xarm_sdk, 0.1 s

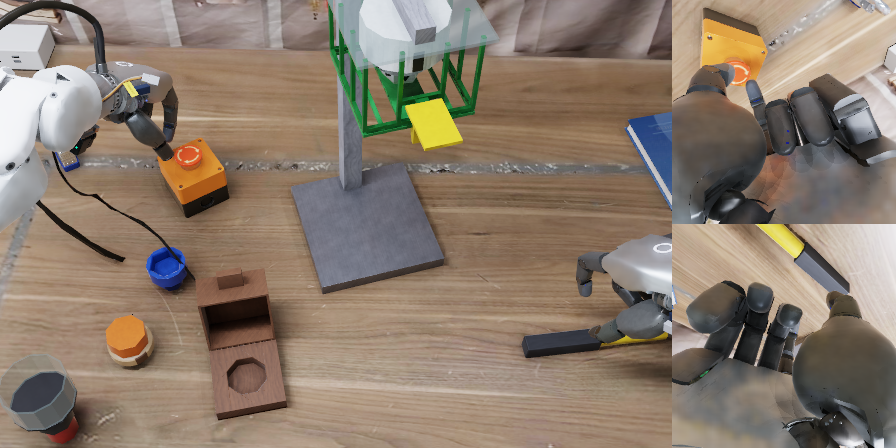R 489 -261 95, 8 17 -98, -99 -11 -10, 40, tips -52 -134 240, -50 -185 240, -11 -127 172, 11 -127 167, 23 -134 139. L 698 281 123, -1 7 -100, 99 17 0, 16, tips -68 151 218, -68 177 219, -32 148 127, -13 150 125, 2 166 111. Camera -5 -6 892, 60 6 -80, 7 -100 -2
right.set_servo_cartesian([488.8, -260.7, 95.0, -174.0, 9.0, -82.7])
right.set_gripper_position(352)
right.move_thumb(-52.0, -134.2, 240.1)
right.move_index(-49.5, -185.1, 239.6)
right.move_middle(-10.8, -127.4, 172.3)
right.move_ring(10.7, -126.6, 166.5)
right.move_little(22.8, -134.1, 139.5)
left.set_servo_cartesian([698.5, 281.2, 123.0, -179.8, -4.1, 99.7])
left.set_gripper_position(146)
left.move_thumb(-68.2, 151.1, 218.1)
left.move_index(-68.2, 176.5, 219.3)
left.move_middle(-32.2, 148.4, 127.4)
left.move_ring(-12.8, 150.5, 125.0)
left.move_little(1.9, 165.9, 111.4)

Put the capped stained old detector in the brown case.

right.set_servo_cartesian([488.9, -260.7, 95.1, -174.0, 8.9, -82.7])
right.set_gripper_position(371)
right.move_thumb(-51.9, -134.5, 240.1)
right.move_index(-49.4, -184.8, 239.5)
right.move_middle(-10.8, -127.4, 172.5)
right.move_ring(10.7, -126.6, 166.7)
left.set_servo_cartesian([674.8, 296.6, 143.3, -182.0, -7.2, 96.4])
left.set_gripper_position(542)
left.move_thumb(-77.3, 136.4, 220.7)
left.move_index(-76.4, 195.7, 221.8)
left.move_middle(-32.2, 148.4, 127.6)
left.move_ring(-12.8, 150.4, 125.1)
